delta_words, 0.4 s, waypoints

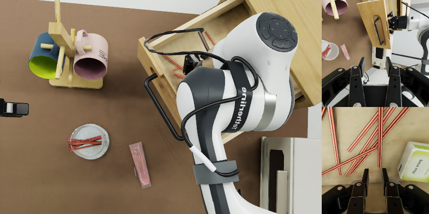R 139 775 120, -20 98 -8, 43 1 -90, 23. L -205 607 50, 86 50 0, 50 -86 0, 44. Camera 1010, 9 99 10, 100 -9 0

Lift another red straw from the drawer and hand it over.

R right 6 up 4 near 4 tipaway 1 tipright 3 open 1 L down 1 near 1 tipaway 0 open 1
